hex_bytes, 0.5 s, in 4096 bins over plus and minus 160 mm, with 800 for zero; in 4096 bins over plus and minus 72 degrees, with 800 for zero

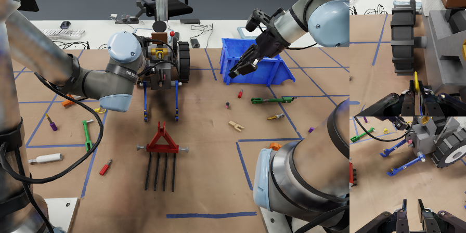R 194 355 569, -54 81 20, 33 -1 94, 22. L -129 441 681, -3 70 71, 100 0 5, 9. Camera 562, 1 70 71, 100 -1 0

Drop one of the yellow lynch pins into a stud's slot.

800800800800800800C0B7BF80283F800800800FF4
